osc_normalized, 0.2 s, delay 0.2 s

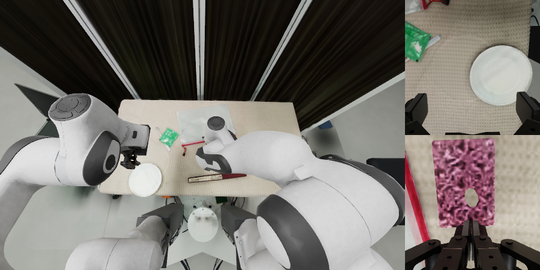R 440 -38 26, -1 0 -100, -100 -3 1, 1. L 333 257 307, 0 1 -100, -100 -1 0, 85. Camera 197 10 866, 36 1 -93, 3 -100 0

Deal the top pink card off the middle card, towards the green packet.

[0.000, 0.000, 0.000, 0.000, 0.000, 0.000, 0.99, 0.000, 0.000, 0.000, 0.000, 0.000, 0.000, -1.00]
